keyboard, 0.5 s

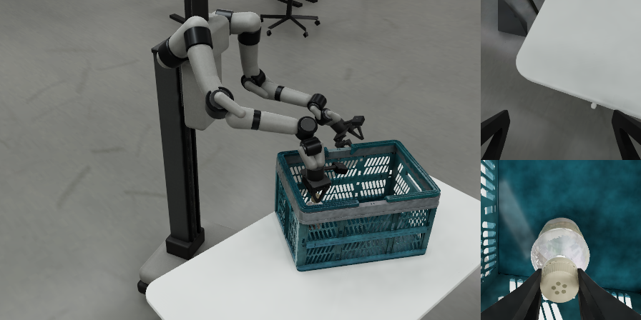R 251 1112 1409, 10 99 5, 35 1 -94, 29. L 479 1191 1854, 70 67 -22, -46 19 -87, 89. Base. Camera 1250, 0 56 83, 100 0 0

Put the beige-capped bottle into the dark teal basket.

R> d3 f4 s1 x29
